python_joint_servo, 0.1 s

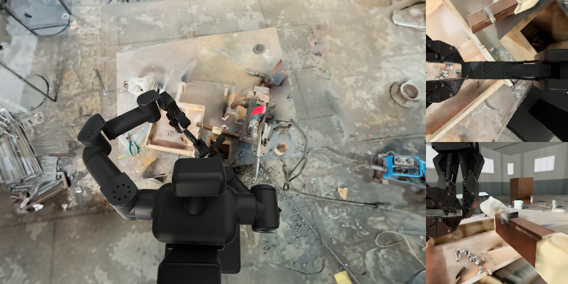R joints 6 -18 42 -117 -96 -2 -21, 389 114 172, 68 68 -26, -19 -18 -96, 11. L joints -73 48 -84 -102 -1 6 -82, 408 136 171, -19 -18 -97, -71 70 0, 26. Camera 1 -44 1254, 30 1 -95, 6 -100 1
right.servo_j([0.100, -0.319, 0.740, -2.038, -1.682, -0.036, -0.366])
right.gripper.move(0.011)
left.servo_j([-1.282, 0.835, -1.459, -1.772, -0.023, 0.109, -1.430])
left.gripper.move(0.026)

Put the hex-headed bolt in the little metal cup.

right.servo_j([0.130, -0.355, 0.726, -2.072, -1.689, -0.035, -0.342])
right.gripper.move(0.000)
left.servo_j([-1.289, 0.837, -1.456, -1.751, -0.017, 0.088, -1.437])
